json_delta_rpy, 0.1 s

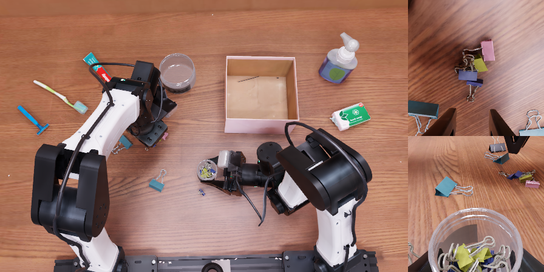R 235 21 31, 17 94 -30, 98 -18 -1, 50. L 325 173 62, -1 0 -100, -63 -78 1, 26. Camera 25 32 908, 33 0 -94, -3 -100 -1

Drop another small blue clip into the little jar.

{"right": {"grip": 0.49}, "left": {"position": {"x": -0.8, "y": 1.2, "z": -11.4}, "rotation": {"roll": -0.1, "pitch": 0.1, "yaw": -1.5}, "grip": 0.27}}
